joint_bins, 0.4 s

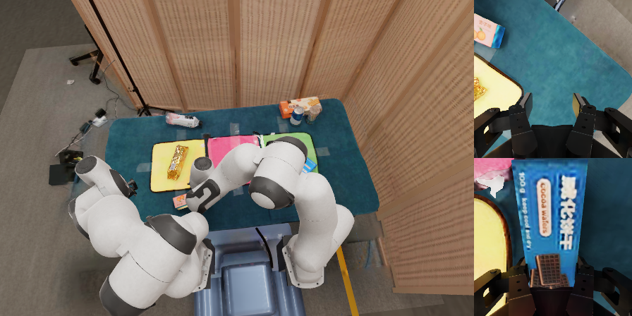R joints 44 27 16 -133 17 167 69, 264 236 31, -7 23 -97, -95 -30 0, 47. L joints 35 -31 16 -165 12 134 134, 214 502 195, 0 1 -100, -67 75 1, 52. Camera -144 24 1228, 46 0 -89, -3 -100 -2

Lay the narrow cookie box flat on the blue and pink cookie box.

126 103 128 124 129 107 130 141 128 128 128 128 128 128 128 155
